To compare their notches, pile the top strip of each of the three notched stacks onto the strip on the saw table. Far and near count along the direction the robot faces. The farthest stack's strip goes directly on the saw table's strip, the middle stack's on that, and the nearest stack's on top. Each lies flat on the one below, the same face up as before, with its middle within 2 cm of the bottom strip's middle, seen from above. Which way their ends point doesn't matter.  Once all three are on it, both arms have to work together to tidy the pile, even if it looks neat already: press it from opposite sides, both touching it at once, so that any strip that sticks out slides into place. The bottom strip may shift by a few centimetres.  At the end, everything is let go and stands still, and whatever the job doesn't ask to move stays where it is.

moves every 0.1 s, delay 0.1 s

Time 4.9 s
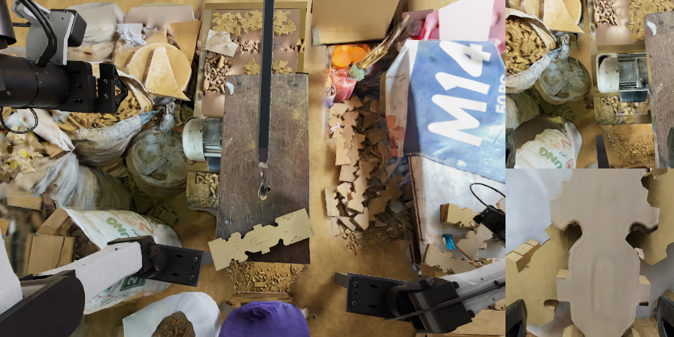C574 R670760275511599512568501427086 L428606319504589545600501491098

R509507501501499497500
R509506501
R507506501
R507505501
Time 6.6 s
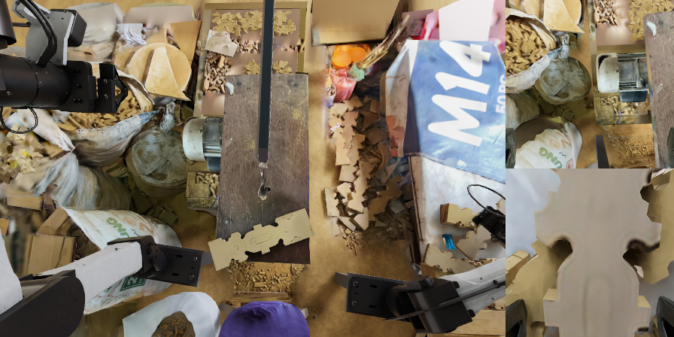C574 R673763276514598513569500427076 L428606319504589545600501491098

R499501500500500501463
R498501500500500501473
R498500500500500501473
R499500500500500501473
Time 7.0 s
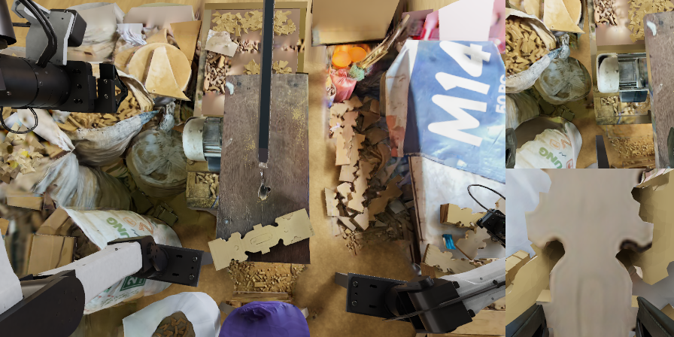C574 R673763276513598513569500427058 L428606319504589545600501491098

R499495500
R499489500
R500477500
R499465500
R497446501500497500490
R503428505501494497490
R496418508502486495490
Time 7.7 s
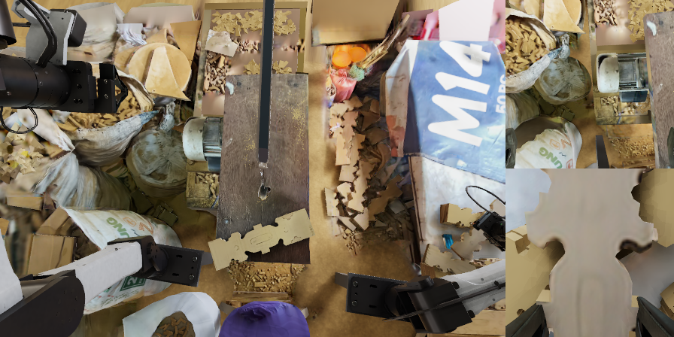C574 R667758273508599511569503428058 L428606319504589545600501491098

R485419509503479494490
R486444508502483495490
R495468507502489496490
R504484509501493496490
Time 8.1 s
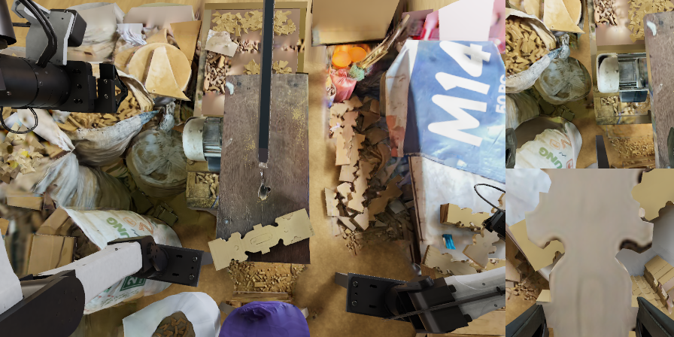C574 R662738273508599514579502439058 L428606319504589545600501491098

R503488508501496497490
R503488507501497497490
R503488507501498497490
R504488506501498497490
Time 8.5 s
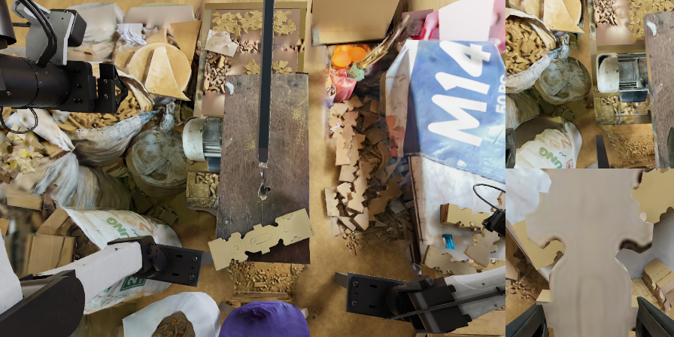C574 R661739273507599514581502441058 L428606319504589545600501491098

R507488506501499497490
R508490504501500497490
R505495502
hold
